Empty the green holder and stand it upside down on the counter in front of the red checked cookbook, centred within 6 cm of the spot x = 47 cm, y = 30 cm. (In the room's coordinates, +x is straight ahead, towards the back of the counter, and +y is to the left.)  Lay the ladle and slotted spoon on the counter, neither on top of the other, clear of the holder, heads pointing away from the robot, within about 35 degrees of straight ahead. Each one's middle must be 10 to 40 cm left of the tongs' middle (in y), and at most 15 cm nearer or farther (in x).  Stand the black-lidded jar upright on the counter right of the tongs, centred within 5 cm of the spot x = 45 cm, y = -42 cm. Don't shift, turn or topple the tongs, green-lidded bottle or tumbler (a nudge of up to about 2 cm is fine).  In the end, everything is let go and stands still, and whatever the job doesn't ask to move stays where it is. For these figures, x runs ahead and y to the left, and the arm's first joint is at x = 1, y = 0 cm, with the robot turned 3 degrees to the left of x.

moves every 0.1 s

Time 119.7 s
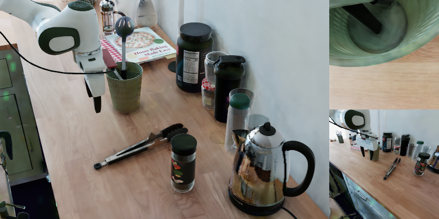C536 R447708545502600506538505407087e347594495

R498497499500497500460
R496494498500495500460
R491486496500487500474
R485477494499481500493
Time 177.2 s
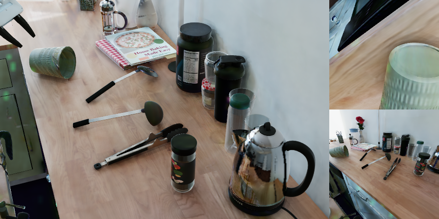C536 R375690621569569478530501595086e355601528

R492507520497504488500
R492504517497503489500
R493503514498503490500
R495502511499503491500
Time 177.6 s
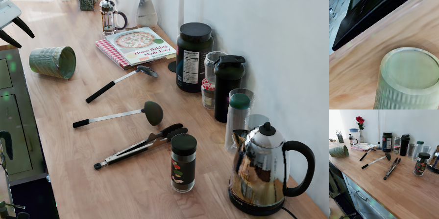C536 R373693625574562475530502595086e357606537

R496501510499503492500
R496500510499502492500
R496500510499502491500
R497500508499502492500
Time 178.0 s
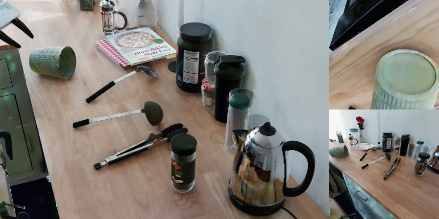C536 R372694628577558474530502595086e357609542

R498499506500503494500
R500498504501503495500
R502496503501503496500
R502494502501502495500
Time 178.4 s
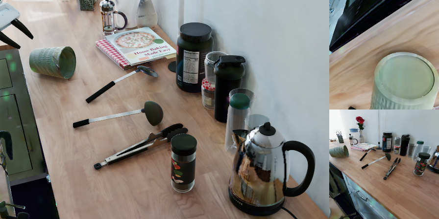C536 R371695628578557474531502595086e357610544

R501494502501502495500
R500496502501502496500
R499499502
hold
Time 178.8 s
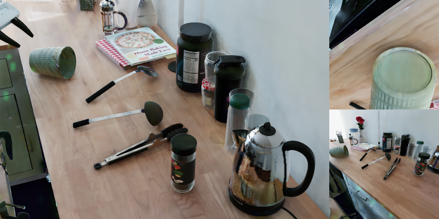C536 R371693629579554473532500595086e355611545

hold
hold
hold
hold
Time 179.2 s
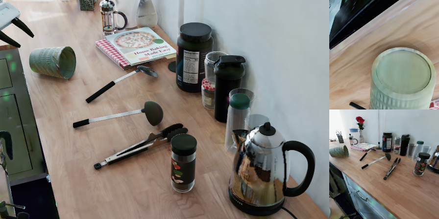C536 R371694629579554472533500594086e356611546

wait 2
R500506499
R500512498
R501527498500499500500
R501541497
R502544498
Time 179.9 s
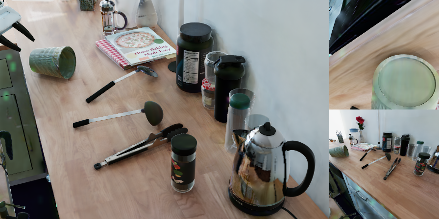C536 R371699628579554471534501594086e356613548

R502548498501497501500
R503546499501497501500
R503541498501497501500
R502533498501497501500
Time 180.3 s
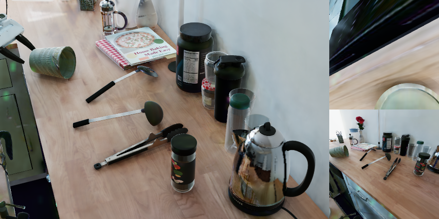C536 R372712628580553471533502594086e358617552

R502527499502498501500
R502522499502498501500
R503519499502498501500
R503517499502498501500
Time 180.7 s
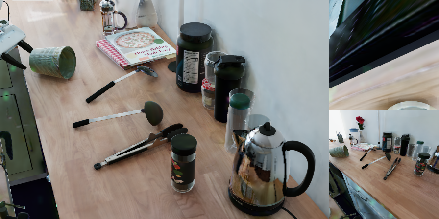C536 R373717628580553471533501594086e358619554

R503516499502498501500
R502514499502498501500
R502514498502497501500
R502514498502497501500
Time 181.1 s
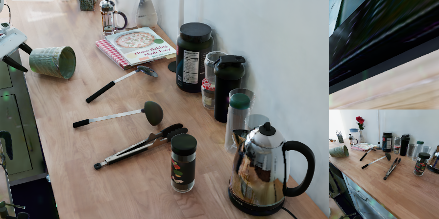C536 R374720628580553472533501594086e359620555

R502513498501498501500
R501511498
R501509499
R500507500502498502500
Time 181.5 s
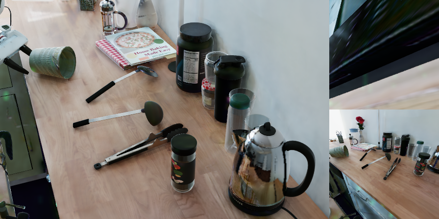C536 R374722627580553471533502594086e359620555

R500505500502498502500
R499505500502498502500
R500503499
R501502498
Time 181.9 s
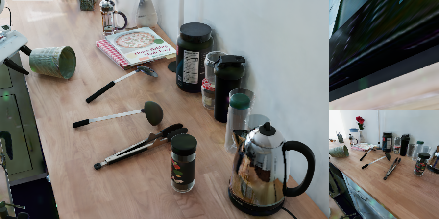C536 R374723628580554473532501595086e359620555

R501502498
R500502498
R500502498
R500501498
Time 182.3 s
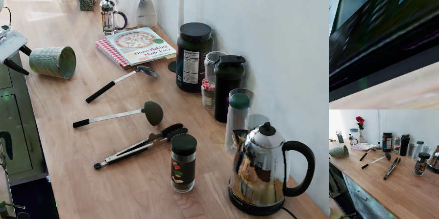C536 R374723627580554474531500595086e359619554

R500502498
R500502498
R500502498
R500502498
R504501497
R508499495
R512499494
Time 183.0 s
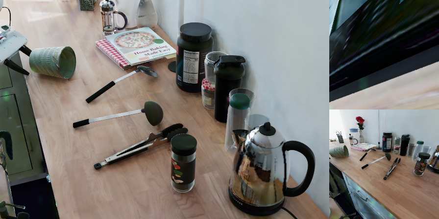C536 R375723627580554475531500595086e359619554

R515499494
R516499494
R515499495
R513499496
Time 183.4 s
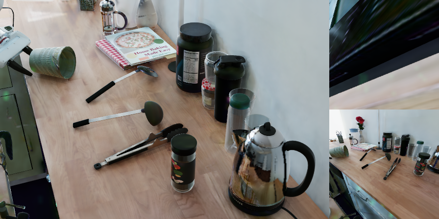C536 R378723625580554474531500595086e360617552

R511499497
R509499498
R508499498
R507499499
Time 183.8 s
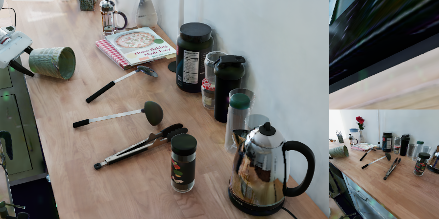C536 R380723625580554474531500595086e360617552

R506499500
R506497500
R507495500
R508490499
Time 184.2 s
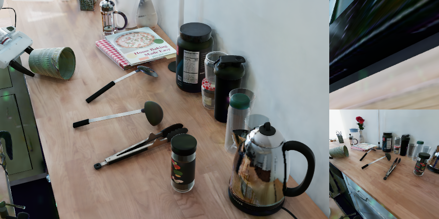C536 R380723624580555474531500595086e360616551

R510486499
R511480498
R512474498
R513468497
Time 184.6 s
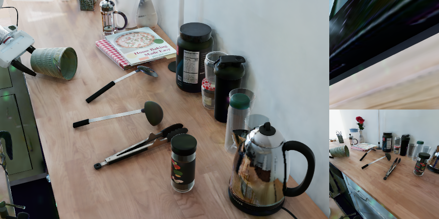C536 R383721624579555474531499595087e361615549

R513464497
R512463496
R511464494
R510468494499500502500
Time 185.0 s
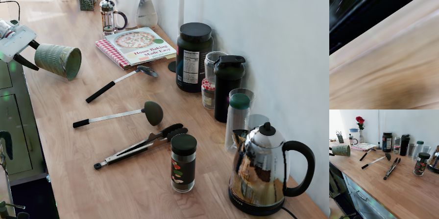C536 R386715624580555475530499595087e361612546

R508470493499500503500
R506476494499501503500
R503480495
R501484495
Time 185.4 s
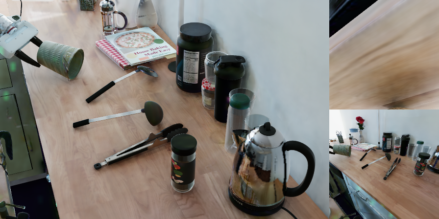C536 R388711623579557476530499595087e361609542

R499487496
R498488496
R499488497
R499488497
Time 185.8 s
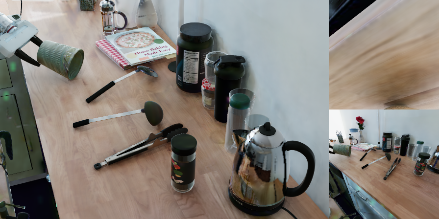C536 R388710623578557475530499595087e361609541

R499490498
R499493498
R499495498
R500498499
